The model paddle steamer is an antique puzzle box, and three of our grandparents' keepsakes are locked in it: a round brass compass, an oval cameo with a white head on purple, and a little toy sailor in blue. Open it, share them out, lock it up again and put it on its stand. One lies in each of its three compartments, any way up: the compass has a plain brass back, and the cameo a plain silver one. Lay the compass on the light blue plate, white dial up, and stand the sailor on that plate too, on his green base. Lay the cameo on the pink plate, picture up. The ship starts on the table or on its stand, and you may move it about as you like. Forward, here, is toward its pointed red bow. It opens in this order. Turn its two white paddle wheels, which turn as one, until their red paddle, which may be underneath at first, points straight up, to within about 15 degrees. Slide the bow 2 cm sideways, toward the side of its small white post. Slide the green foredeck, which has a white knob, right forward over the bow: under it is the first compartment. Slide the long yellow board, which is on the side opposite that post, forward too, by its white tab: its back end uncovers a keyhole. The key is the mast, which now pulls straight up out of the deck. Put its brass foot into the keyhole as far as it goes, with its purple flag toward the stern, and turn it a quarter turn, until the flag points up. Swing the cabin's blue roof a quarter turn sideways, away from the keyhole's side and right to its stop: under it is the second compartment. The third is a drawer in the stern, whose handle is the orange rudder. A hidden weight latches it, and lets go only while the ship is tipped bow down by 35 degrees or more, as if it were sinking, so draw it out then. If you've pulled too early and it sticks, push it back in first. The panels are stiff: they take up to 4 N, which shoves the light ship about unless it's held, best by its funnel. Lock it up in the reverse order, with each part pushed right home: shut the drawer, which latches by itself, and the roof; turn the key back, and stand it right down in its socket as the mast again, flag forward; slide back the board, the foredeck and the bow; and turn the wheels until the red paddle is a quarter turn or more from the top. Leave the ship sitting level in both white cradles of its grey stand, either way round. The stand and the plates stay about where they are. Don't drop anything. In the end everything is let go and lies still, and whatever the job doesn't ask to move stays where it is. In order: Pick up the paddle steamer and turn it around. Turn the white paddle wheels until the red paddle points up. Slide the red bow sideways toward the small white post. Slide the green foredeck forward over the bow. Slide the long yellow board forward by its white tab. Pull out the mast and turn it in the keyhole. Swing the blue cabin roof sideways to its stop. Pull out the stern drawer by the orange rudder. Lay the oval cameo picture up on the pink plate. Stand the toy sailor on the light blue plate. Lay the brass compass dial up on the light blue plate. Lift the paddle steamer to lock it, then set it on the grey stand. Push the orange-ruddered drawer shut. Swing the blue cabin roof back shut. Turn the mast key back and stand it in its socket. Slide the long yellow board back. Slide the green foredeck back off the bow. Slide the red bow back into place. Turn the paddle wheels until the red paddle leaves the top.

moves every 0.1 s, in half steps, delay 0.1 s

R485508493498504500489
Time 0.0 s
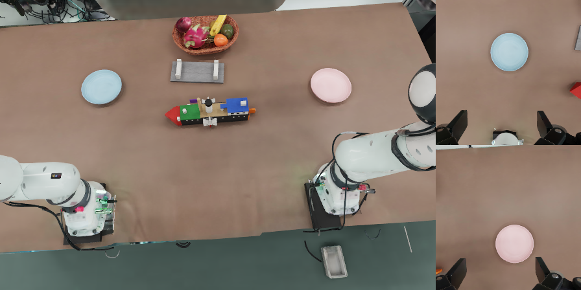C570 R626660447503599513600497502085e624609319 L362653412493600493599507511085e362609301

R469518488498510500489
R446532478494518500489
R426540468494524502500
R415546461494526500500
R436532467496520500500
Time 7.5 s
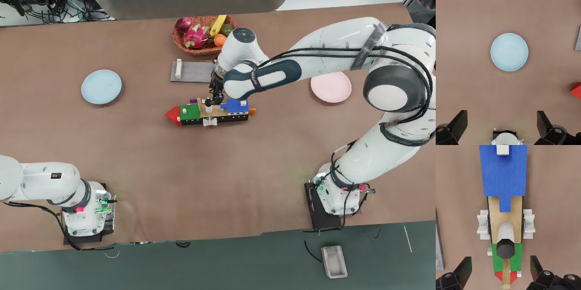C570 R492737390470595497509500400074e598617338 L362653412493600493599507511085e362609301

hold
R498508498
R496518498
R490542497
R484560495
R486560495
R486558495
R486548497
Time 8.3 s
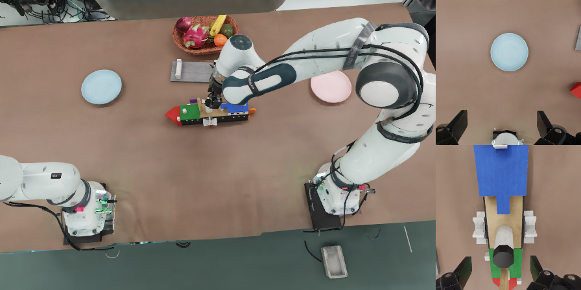C570 R490746389470595497509500400074e595620342 L362653412493600493599507511085e362609301

R488536501
R488528501
R490522501
R492518501
R494516500
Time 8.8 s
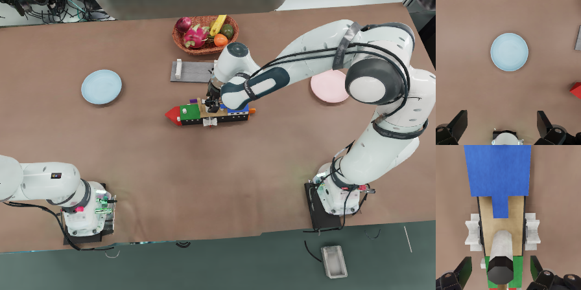C570 R488752389470595497509500400074e592623346 L362653412493600493599507511085e362609301

R494516500
R494516500
R496514502
R496508502
R498504502
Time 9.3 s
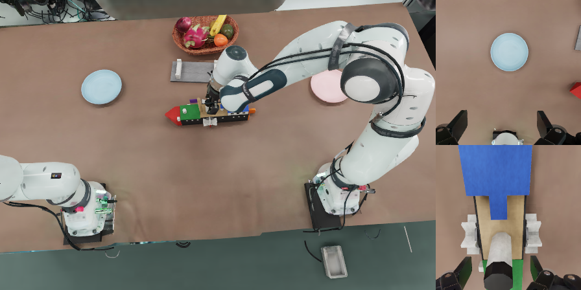C570 R487755389470595497509500400074e591624347 L362653412493600493599507511085e362609301

hold
hold
hold
R500498502500502502460
R500498502500502500460
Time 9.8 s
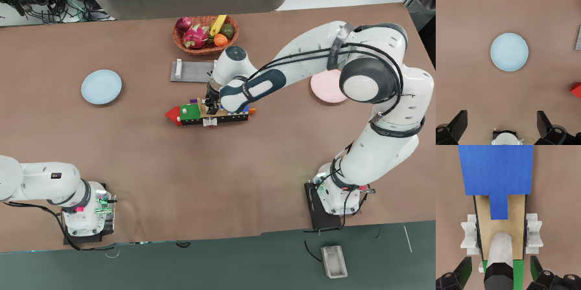C570 R487755389469595497509500400074e590625347 L362653412493600493599507511085e362609301

R502498500500502500460
R502500500500500500460
R502500498500500500460
R502500498500500500466
R502500498500500500469
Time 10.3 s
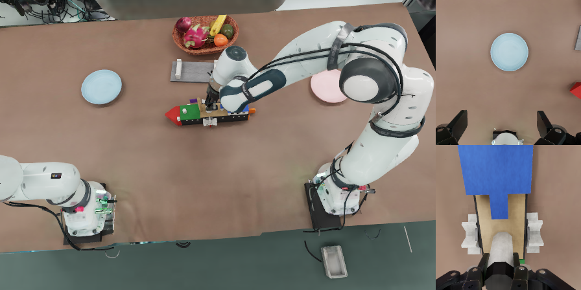C570 R487755389469595497508500400031e590625347 L362653412493600493599507511085e362609301

R502500498500500500469
R502500498500500500469
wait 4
R502478498 L506508498496496498500
R502454498 L512514497492492493500
R502424498 L524526496487484489500
R502396500500498500490 L535534493481480484500
R502370500 L537536493477476480500
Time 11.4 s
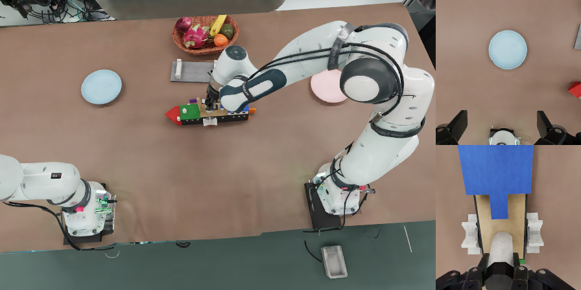C570 R487753389470595497508500400031e592623345 L365656411497599489599505515085e362609303

R502382498 L528524498483480485500
R504380500500490502490 L526520500483480485500
R506382502498482504490 L530518498481478482500
R506376504498474504490 L535522495479476480500
R504396506498478504490 L526516498483480485500
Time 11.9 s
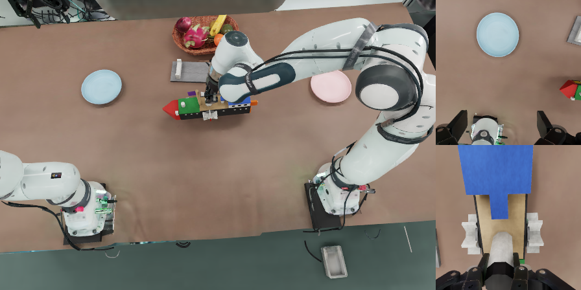C570 R487736390470595496513500401031e596618339 L370663410508597478596498526085e361610308

R503390508498474506490 L526518500483480485500
R502386506498470506490 L532518499481478482500
R502376506497464508490 L536520497479476480500
R500394506498472506490 L528514498483480485500
R501400508497464508490 L532524497477476482500
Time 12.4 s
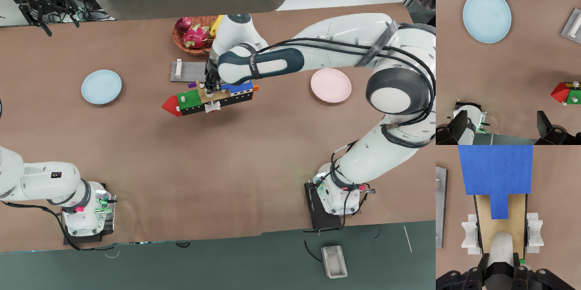C570 R489722393471595492528500404031e600616336 L375668409519593470592493538085e361611313

R501408508495456508490 L542532495474470478500
R501426510493446509490 L553542492468464473500
R501440516493442509490 L555552490464462471500
R496454520493440511490 L555556488464462471500
R490466519491440511490 L555554486464462471500
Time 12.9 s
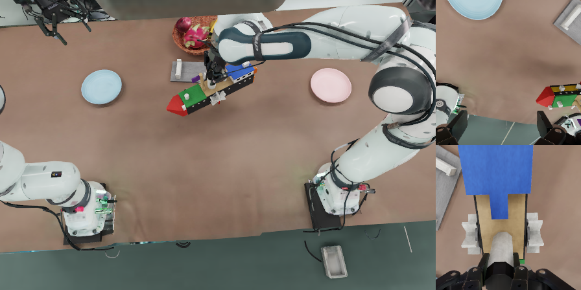C570 R492714395475595484554500416031e601616337 L385677408539583460582488556085e359613319

R484472521489440511490 L555552486464462471500
R482474521489440511490 L555552488464460471500
R484472525489440511490 L557552492466460471500
R486470527489438509490 L557554494466458471500
R492468529491438509490 L557554494466458471500
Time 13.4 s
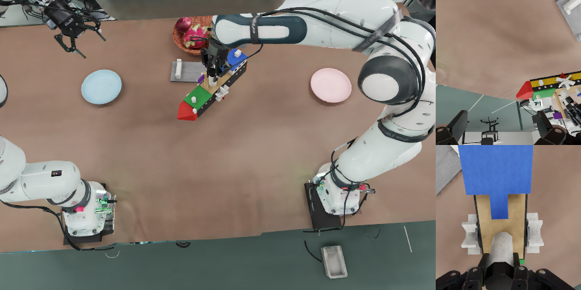C570 R493714398480594471580498440031e598621345 L395688406563563455565490575085e357615323

R491468531491438509490 L557554492466458473500
R493468534491438509490 L555554492466460473500
R493470532491438507490 L555552492466460473500
R493470532491440507490 L555552494466460473500
R493470532491440507490 L555552494464458473500
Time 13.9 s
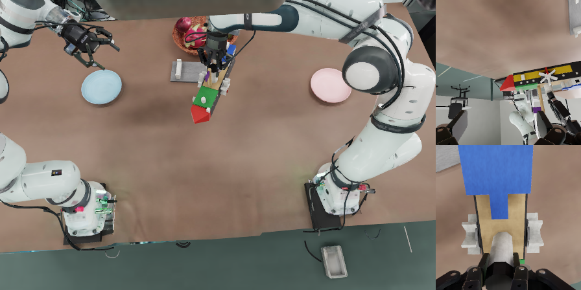C570 R495714402492592463596497472031e594628355 L406698405582542460545497589085e356617326

R490470525491450507490 L553554494464458473500
R488470521493460508490 L553554494464458473500
R487470513493474508490 L552554496464460473500
R489470507496482506490 L552552496464460473500
R492468503498486506490 L562550499466464475500
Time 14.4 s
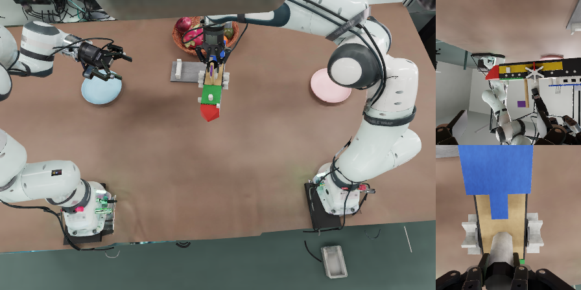C570 R494714406498591459600498491031e590635361 L416709403595518475523512597085e356619330

R496468502498488506490 L574548500470468478500
R496466500498490506490 L578544502475472482500
R498468500498492504490 L586538503481478486500
R498472500498494504490 L590532505485482489500
R498482502 L594530505489484491500
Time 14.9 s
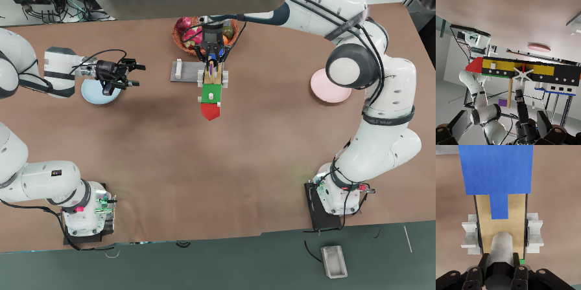C570 R494711406499591459600499495031e589636362 L430717404599504490509526596085e357622335

R498494502 L574522506492488493500
L576520506496492496500
R502506502 L578518508498494498500
R502504500 L589518511500494498500
L575514512
